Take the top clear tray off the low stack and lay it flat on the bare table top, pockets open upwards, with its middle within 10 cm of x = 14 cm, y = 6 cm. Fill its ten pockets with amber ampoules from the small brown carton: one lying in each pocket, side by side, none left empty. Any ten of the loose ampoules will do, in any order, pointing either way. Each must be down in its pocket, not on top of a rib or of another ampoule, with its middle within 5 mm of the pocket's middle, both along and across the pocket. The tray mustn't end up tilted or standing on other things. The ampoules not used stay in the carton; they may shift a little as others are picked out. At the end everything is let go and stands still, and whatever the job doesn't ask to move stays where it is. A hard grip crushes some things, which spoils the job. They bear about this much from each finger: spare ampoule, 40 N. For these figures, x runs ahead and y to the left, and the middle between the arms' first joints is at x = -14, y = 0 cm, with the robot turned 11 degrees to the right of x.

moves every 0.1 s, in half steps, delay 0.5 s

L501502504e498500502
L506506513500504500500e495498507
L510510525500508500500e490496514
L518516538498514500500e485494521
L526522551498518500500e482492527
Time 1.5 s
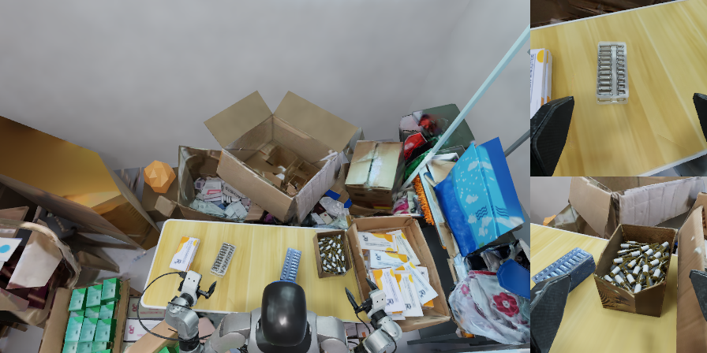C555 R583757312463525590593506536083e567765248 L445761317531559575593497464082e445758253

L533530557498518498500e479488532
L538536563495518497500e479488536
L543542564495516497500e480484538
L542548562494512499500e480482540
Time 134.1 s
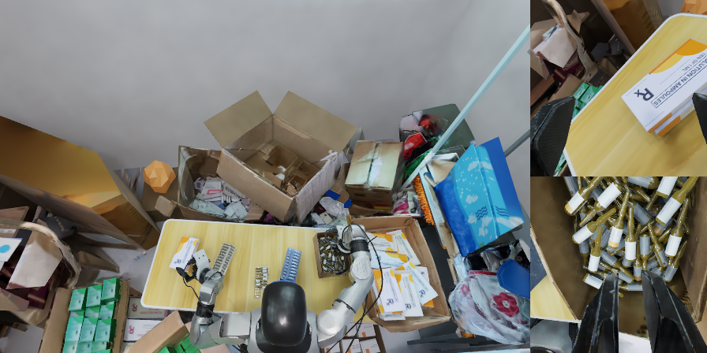C555 R575780344488599500599512495014e577721311 L418776336420534550560548564081e446765271

R497522505
R500526502
R500522500
R500516502
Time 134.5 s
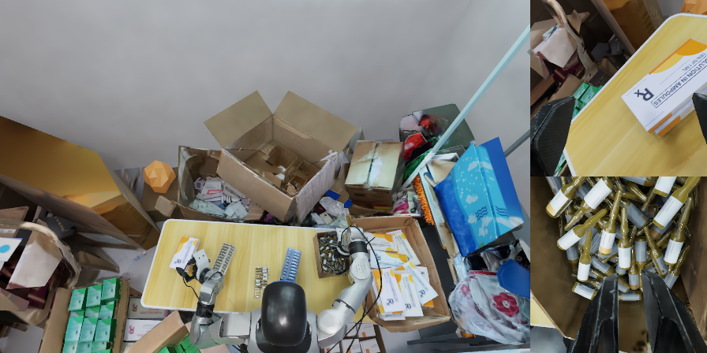C555 R576786344489599500599511495014e577723311 L418776336420534550560548564081e446765271

R500514502
R500512502
R502508502
R502506500500498498495
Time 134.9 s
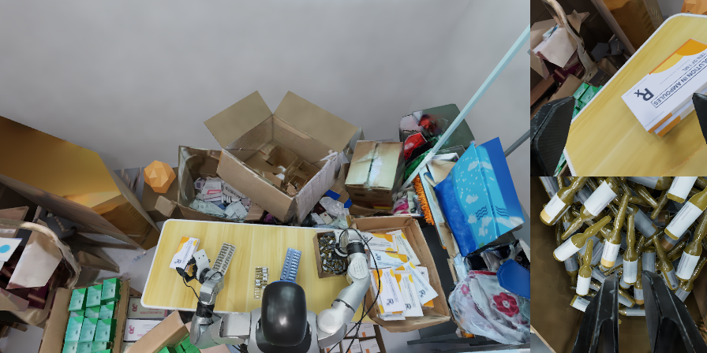C555 R575790344488599500599512495014e576726311 L418776336420534550560548564081e446765271

R502506500500498498495
R500506500500498498494
R500504500500500500494
R498504500500498500495
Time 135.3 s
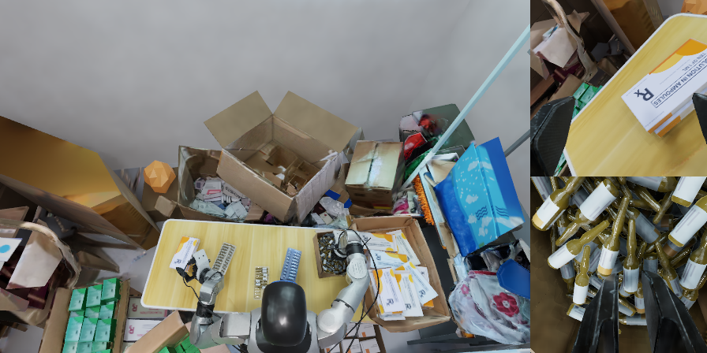C555 R575792344488599500599512495014e576727311 L418776336420534550560548564081e446765271

R498504500500498500495
R498504500500500500495
R498492500500500500504
R498480500
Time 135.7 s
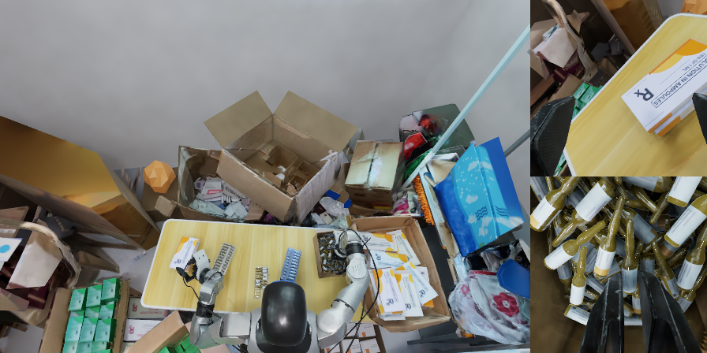C555 R575792344488599500599512495009e576727311 L418776336420534550560548564081e446765271

R498476498
R493468505502498502500
R487466510505496503500
R487462510505496503500
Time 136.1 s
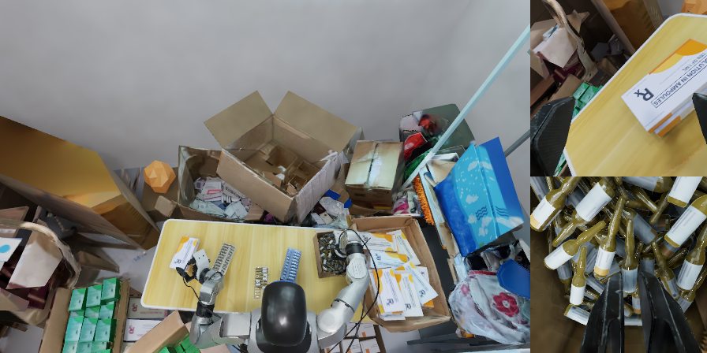C555 R575792344488599500599512495009e576727311 L418776336420534550560548564081e446765271

R487462510505496503500
R487464510505496503500
R487468508505498503500
R484470513509496505500
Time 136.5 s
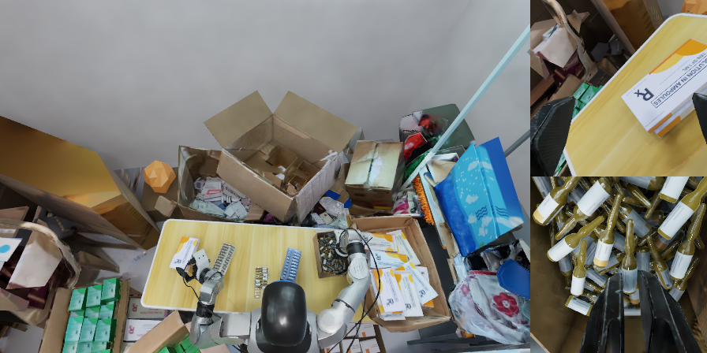C555 R576789344490599500599510496009e576725311 L418776336420534550560548564081e446765271

R478472518511492506500
R475472522513490508500
R474472526513490508500
R477474524513492506500
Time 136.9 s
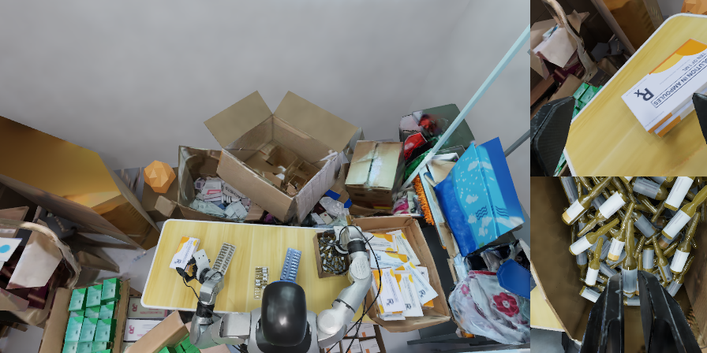C555 R574783346489599502599511499009e577722311 L418776336420534550560548564081e446765271

R479476524513492504500
R475476524513490506500
R476472526513490506500
R478472528513490506500
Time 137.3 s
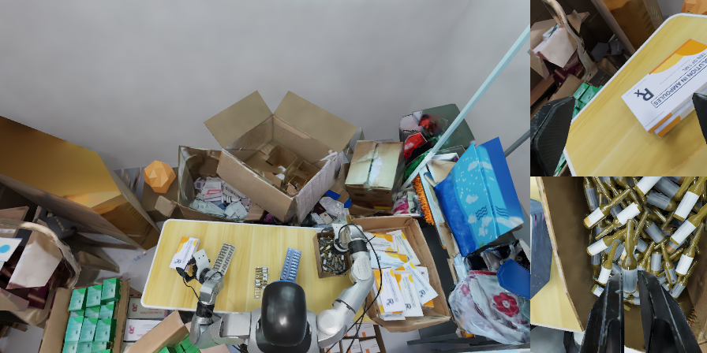C555 R572780348486599507599513503009e577720310 L418776336420534550560548564081e446765271

R480474525513490506500
R484482517509494505500
R491490507505496503500
R495492505
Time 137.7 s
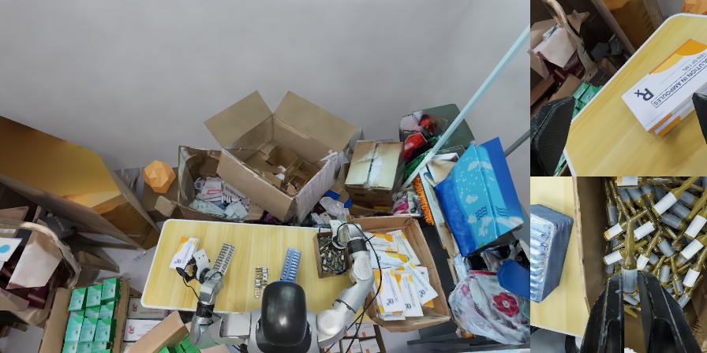C555 R568777351483598512598516509009e577719310 L418776336420534550560548564081e446765271

R497492505
R499492504
R497492505
R497494505
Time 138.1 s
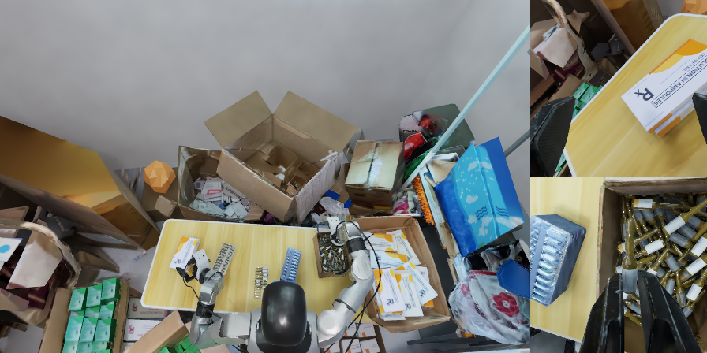C555 R566774354480597516597517514009e576718311 L418776336420534550560548564081e446765271

R498496502
R498496502
hold
hold
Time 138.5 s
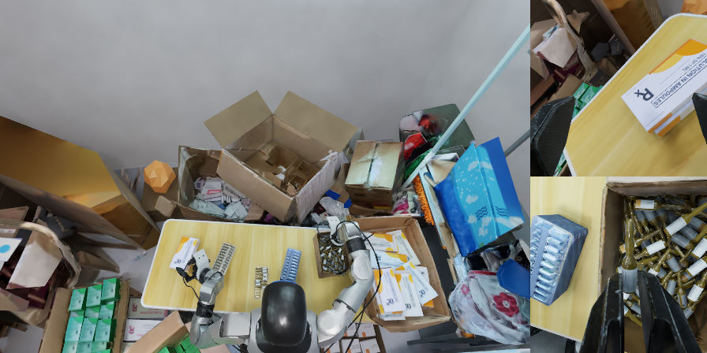C555 R566774354480596517597518515009e576718311 L418776336420534550560548564081e446765271

hold
hold
R492504499500498498500e498502502
R471512498497488496500e489506510
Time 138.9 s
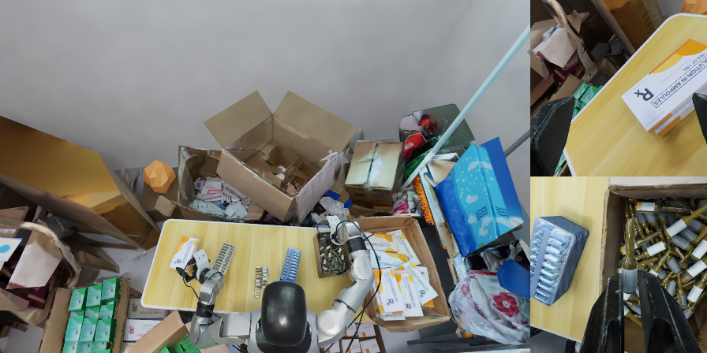C555 R565773355479596517597518515009e576717311 L418776336420534550560548564081e446765271

R439524496495472493500e475510518
R405536491492456489500e458514529
R388544481494446485500e446516531
R374548469495436483500e436518532
R363550453495428483500e425518528
R356552436495422483500e415520526
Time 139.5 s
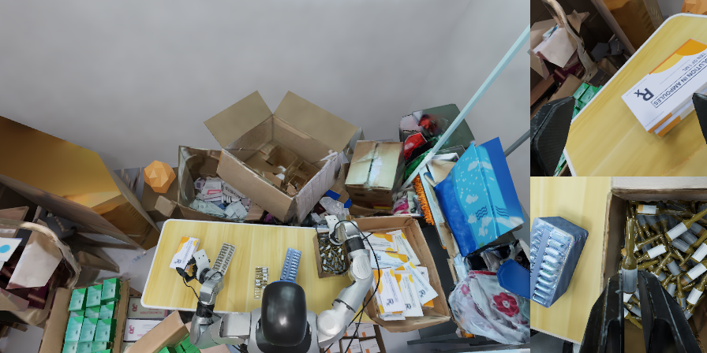C555 R563774355481597516597516519009e574718312 L418776336420534550560548564081e446765271

R362550421497420484500e411520516
R374548407500422486500e412520508
R389544400500424488500e415520499
R404540396500428490500e420518492
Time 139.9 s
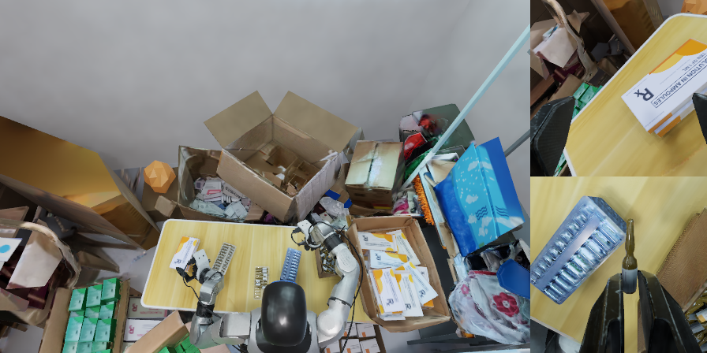C555 R542782351485599506585509552009e564721317 L418776336420534550560548564081e446765271

R425534400501436492500e429516489
R446526413503446493500e441514487
R464520429501460494500e457510487
R480514451499474496500e472508490
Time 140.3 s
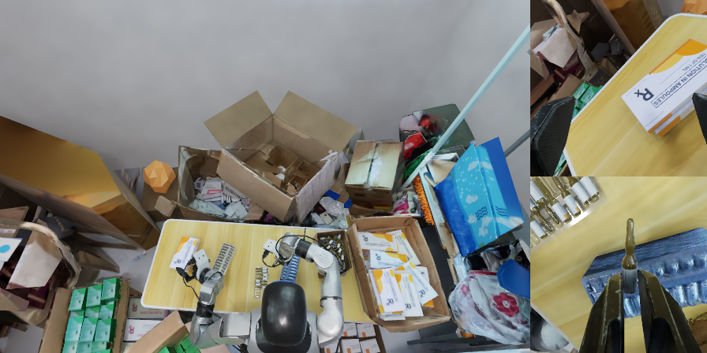C555 R516790337493600499550504586009e548725320 L418776336420534550560548564081e446765271

R494508475498488498500e489504496
R500504488
R501502492
R501502494
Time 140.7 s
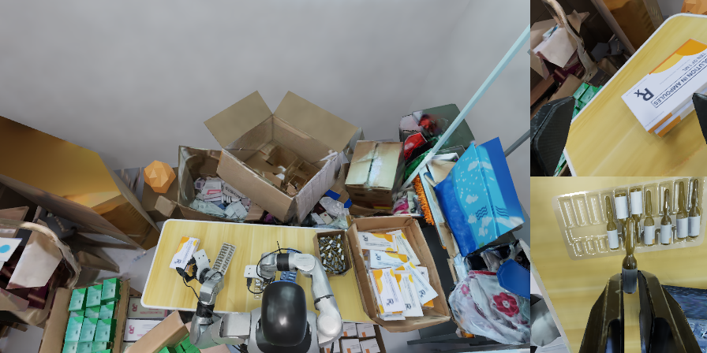C555 R502796321499600499513501599009e536727318 L418776336420534550560548564081e446765271

R501502494
R501502494
R501502494
R499502496
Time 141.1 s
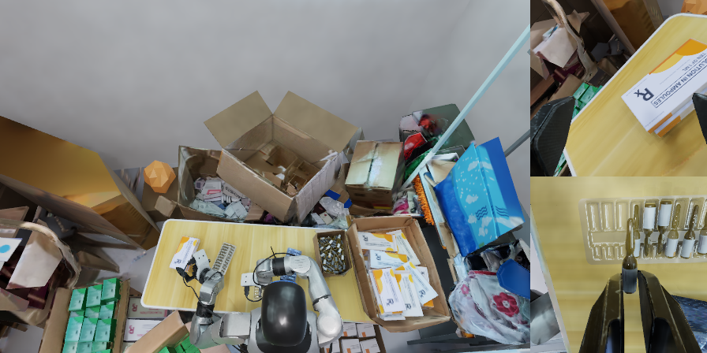C555 R500797317500600500505500600009e533728317 L418776336420534550560548564081e446765271

hold
hold
R500510498
R500518500
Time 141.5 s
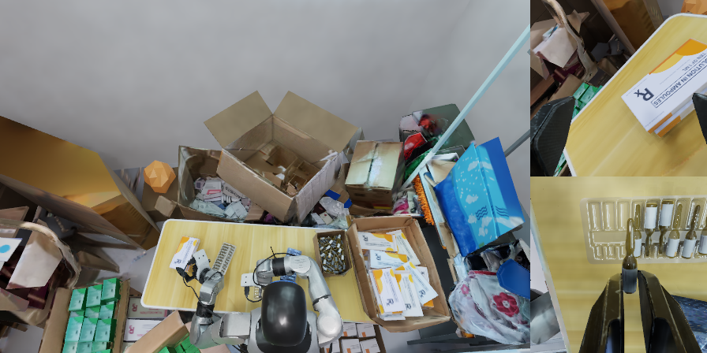C555 R501797317500600499505501600009e533728317 L418776336420534550560548564081e446765271

R500522502
R499520504
R499518504
R499516504e501522496
R501516504e503522495
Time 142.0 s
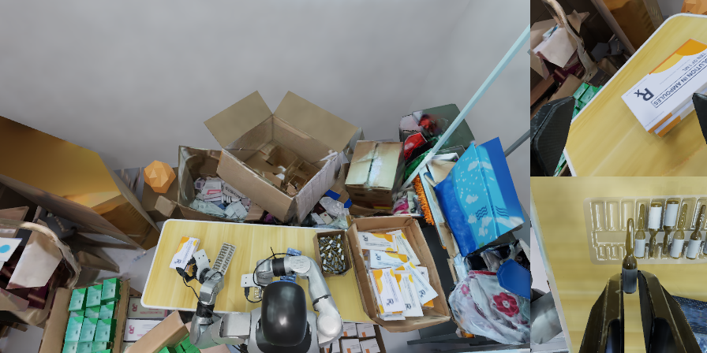C555 R501798316500600498505502600009e533729317 L418776336420534550560548564081e446765271

R499512504
R497508507
R499510504
R501512504
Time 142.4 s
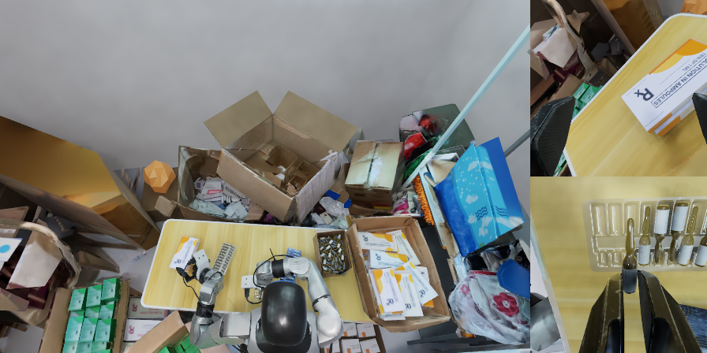C555 R501801315500600498505502600009e532731317 L418776336420534550560548564081e446765271

R500512502
R498510502
R498510502
R500510502
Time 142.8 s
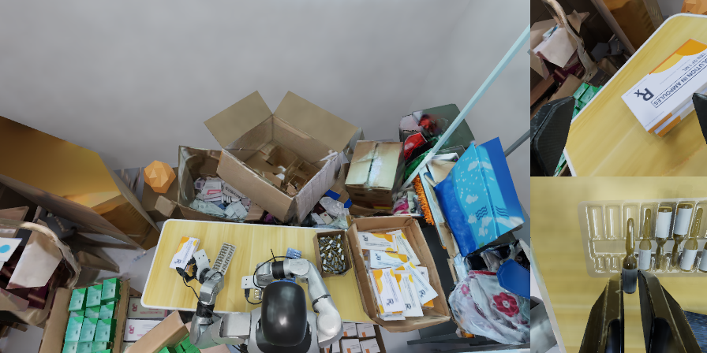C555 R501804316500600498506502600009e532734316 L418776336420534550560548564081e446765271

R500510502
R500510502
R498510502
R500508502
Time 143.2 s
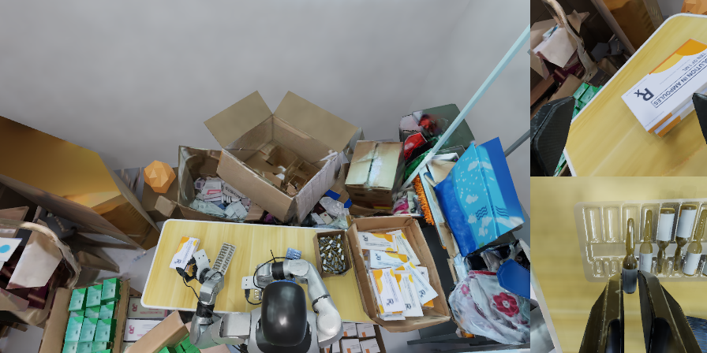C555 R501805316500600498506502600009e532735316 L418776336420534550560548564081e446765271

R500506502
R500504502
R501504504502500500514
R498502502502500500505
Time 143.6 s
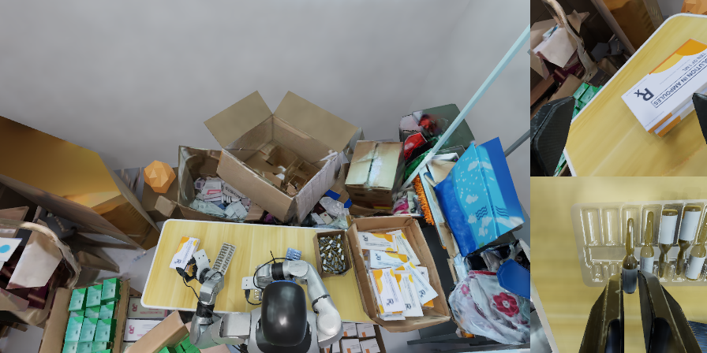C555 R501807316500600498506502600009e532736316 L418776336420534550560548564081e446765271

hold
hold
hold
hold
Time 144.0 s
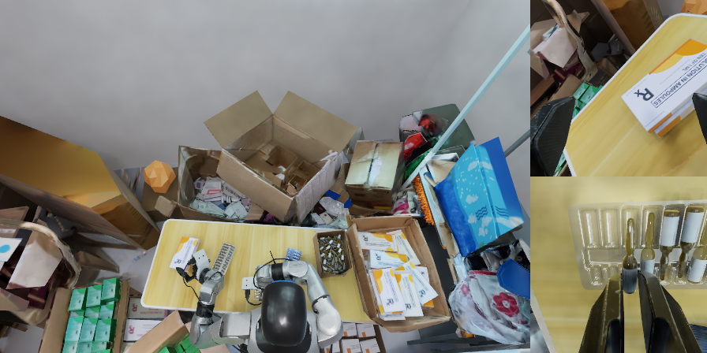C555 R501808316500600498506502600011e532736315 L418776336420534550560548564081e446765271

hold
hold
hold
hold
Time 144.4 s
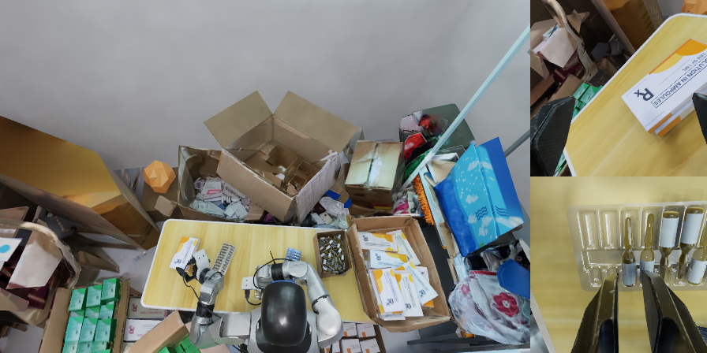C555 R500808316500600498506502600014e532736315 L418776336420534550560548564081e446765271

hold
R496496501499498504500e503494504
R486486504496492511500e507478509
R474472504491484522500e510456515
R472458502486478528500e515438516
R476452490482474529500e517434516
R482454477477474524500e514442510
R490468473482480515500e509460503
R496482485489490508500e504480501
R497492494494498503500
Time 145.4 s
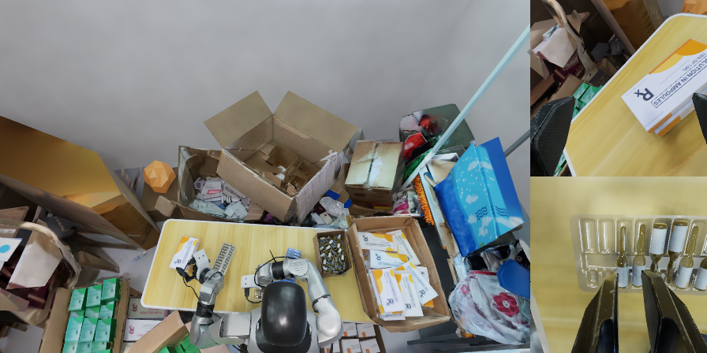C555 R498805318492600497500503600014e533732317 L418776336420534550560548564081e446765271

R498496500
R499496504
R498496502
R496496503
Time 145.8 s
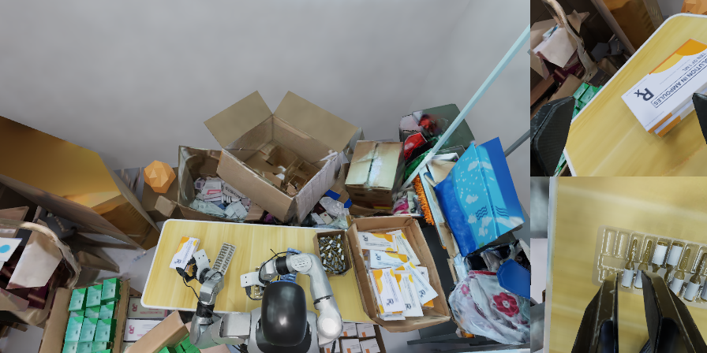C555 R495798315481597486485512598014e535723318 L418776336420534550560548564081e446765271

R498496502
R498498502
hold
hold
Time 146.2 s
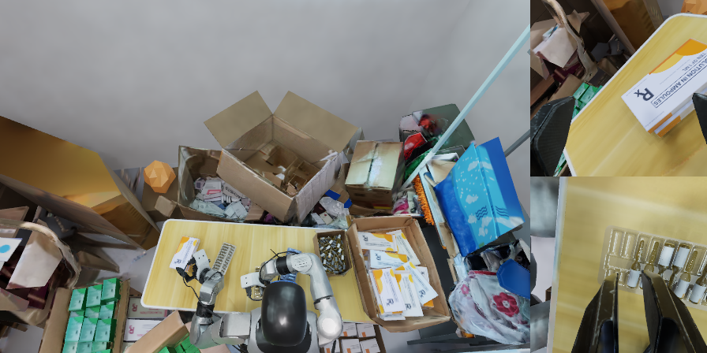C555 R495798315481597484484513598014e535722319 L418776336420534550560548564081e446765271

R499498504500500502500e502500502
R490496514503500508500e506500501
R480490527506500515500e509500503
R471486545511500520500e513500504
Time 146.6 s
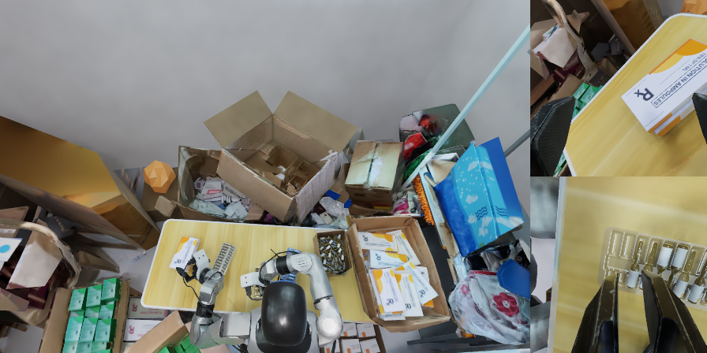C555 R495798315481597484484514598014e535722319 L418776336420534550560548564081e446765271

R465478558515498528500e517500503
R458470569519496533500e521500505
R458460580522494537500e525500506
R463454587526490538500e529502505
R470444592531486540500e533502505
R482436592534482537500e535500505
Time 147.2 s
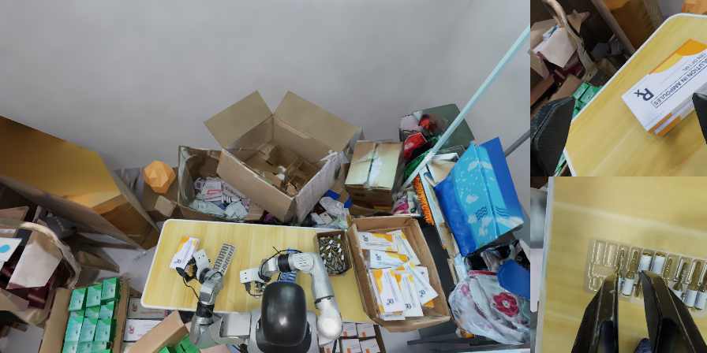C555 R492796320472595487484509598014e537721319 L418776336420534550560548564081e446765271

R494432590538478533500e537500502
R509432584541474526500e539500502
R524436575544470519500e540500500
R541442564544466511500e540500498
